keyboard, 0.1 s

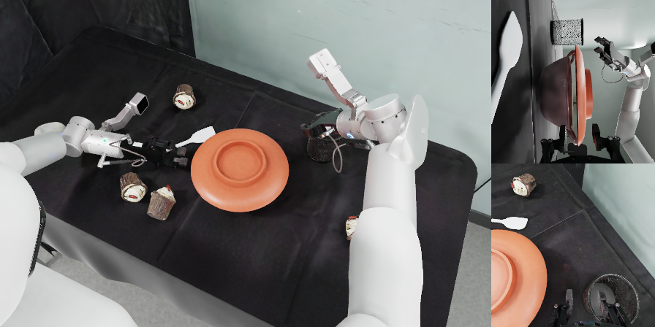R 151 714 559, -32 74 59, 83 -8 56, 35. L -153 791 523, 98 2 -18, 2 -100 0, 37. Camera 871, 0 84 54, 100 0 0

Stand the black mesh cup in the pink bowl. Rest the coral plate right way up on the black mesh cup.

R> d4 f3 e1 j1 L> x1
